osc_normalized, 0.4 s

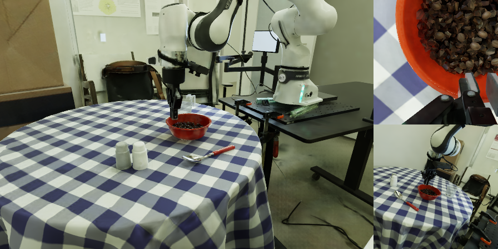R 583 48 80, 1 1 -100, 9 100 1, 16. Camera 851 763 347, -38 -85 -37, -91 41 0

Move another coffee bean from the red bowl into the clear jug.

[-0.002, -0.006, -0.002, 0.000, 0.000, 0.000, 0.62]
